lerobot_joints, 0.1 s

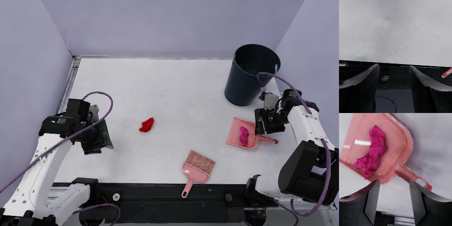R joints -22 81 56 -50 -12 -26, 248 -381 86, 31 9 -95, 13 -99 -5, 48. L joints -5 57 52 -68 8 -22, 159 256 137, 27 -15 -95, 25 -94 23, 47. Camera -110 11 845, 51 0 -86, 0 -100 0
{"right_j1.pos": -21.8, "right_j2.pos": 81.1, "right_j3.pos": 56.1, "right_j4.pos": -50.3, "right_j5.pos": -11.7, "right_j6.pos": -26.2, "right_grip.pos": 56, "left_j1.pos": -5.0, "left_j2.pos": 56.8, "left_j3.pos": 51.5, "left_j4.pos": -68.1, "left_j5.pos": 8.3, "left_j6.pos": -22.3, "left_grip.pos": 55}

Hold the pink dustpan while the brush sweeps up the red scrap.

{"right_j1.pos": -24.2, "right_j2.pos": 79.6, "right_j3.pos": 56.1, "right_j4.pos": -51.6, "right_j5.pos": -15.8, "right_j6.pos": -36.1, "right_grip.pos": 58, "left_j1.pos": -20.5, "left_j2.pos": 53.0, "left_j3.pos": 48.4, "left_j4.pos": -66.6, "left_j5.pos": 4.3, "left_j6.pos": -34.0, "left_grip.pos": 55}
